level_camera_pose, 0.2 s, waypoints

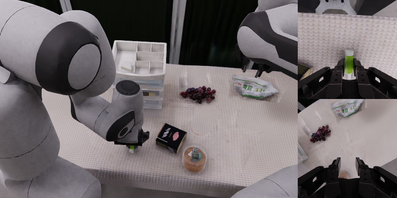R 316 553 562, 10 99 14, 81 0 -59, 32. L -61 877 487, -1 100 0, -100 -1 6, 17. Camera 910, 0 78 63, 100 0 0
R579638391510599514581500441032 L485719372499600500400499506017

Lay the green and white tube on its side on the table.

R579638391510598514581500441032 L485721372499600500400499507000
